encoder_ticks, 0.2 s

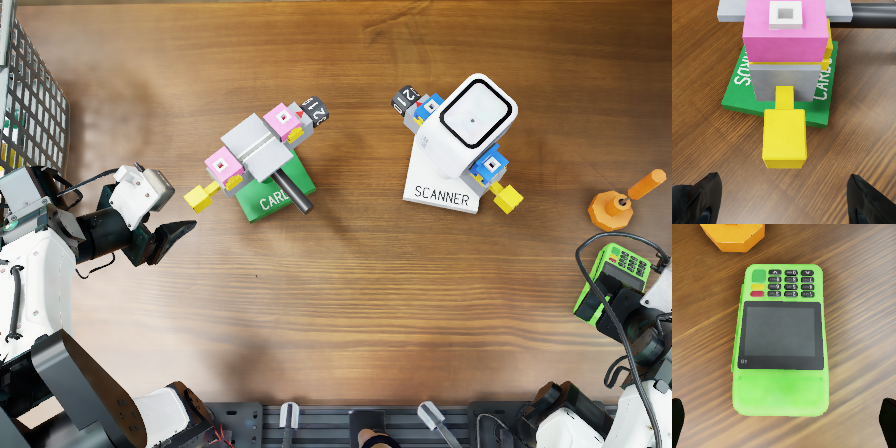R joints -42 41 31 -49 -6 -10, 157 -369 113, 44 -25 -86, -50 -87 0, 102. L joints 30 86 51 -44 49 74, 304 278 125, 50 -59 -63, -76 -65 -1, 63. Camera 30 32 906, 30 1 -95, 0 -100 -1
1566,2517,2402,1485,1974,1932,102,2392,3025,2629,1552,2606,2884,63

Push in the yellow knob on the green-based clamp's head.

1584,2543,2342,1576,1984,1956,103,2350,3031,2598,1643,2590,2818,62
